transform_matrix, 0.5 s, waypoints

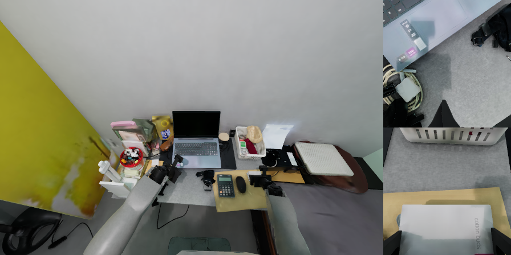R 505 -371 57, 70 0 -71, 1 -100 0, 80. L 477 157 177, 42 -29 -86, -57 -82 0, 0. Base. Camera 156 58 964, 65 2 -76, 2 -100 0
right matrix: 0.712 0.006 0.702 0.505 0.007 -1.000 0.001 -0.371 0.702 0.004 -0.712 0.057; gripper: 0.080
left matrix: 0.704 -0.574 0.418 0.477 -0.496 -0.819 -0.290 0.157 0.508 -0.003 -0.861 0.177; gripper: 0.000
base: 0.000 0.000 0.000

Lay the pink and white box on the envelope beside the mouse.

right matrix: 0.710 0.023 0.703 0.467 0.021 -1.000 0.012 -0.378 0.704 0.006 -0.711 0.048; gripper: 0.076
